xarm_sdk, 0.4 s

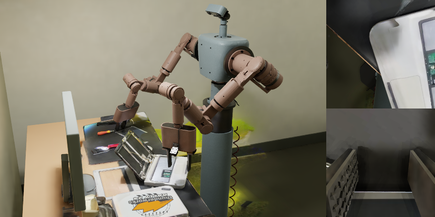R 509 -288 20, 22 -42 -88, -90 -43 -2, 37. L 414 428 117, -3 2 -100, 68 -73 -4, 82. Camera 938 1679 873, -32 -88 -34, -94 34 0
right.set_servo_cartesian([509.2, -287.8, 20.1, -179.0, -28.0, -64.7])
right.set_gripper_position(384)
left.set_servo_cartesian([414.2, 427.7, 116.8, -178.0, 0.6, 43.1])
left.set_gripper_position(846)

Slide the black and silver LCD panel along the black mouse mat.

right.set_servo_cartesian([506.9, -284.2, 20.0, -179.0, -28.0, -64.4])
right.set_gripper_position(383)
left.set_servo_cartesian([414.0, 427.8, 116.7, -178.0, 0.6, 43.1])
